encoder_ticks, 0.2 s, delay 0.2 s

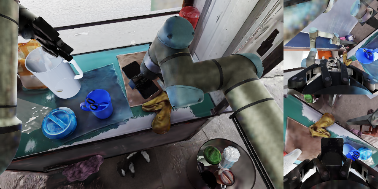R joints 102 -92 91 -105 -79 -24, 494 -15 1085, 22 25 -94, -62 78 6, 77. L joints 89 -64 37 -17 -143 53, 487 210 1256, -46 -78 -42, 21 37 -91, 45. Camera 150 -1 1607, 48 -2 -88, -3 -100 0
3207,999,3085,852,1147,1777,77,3057,1321,2467,1857,420,2654,45

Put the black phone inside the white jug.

3286,944,3058,843,1221,1690,37,3057,1321,2467,1857,420,2654,45
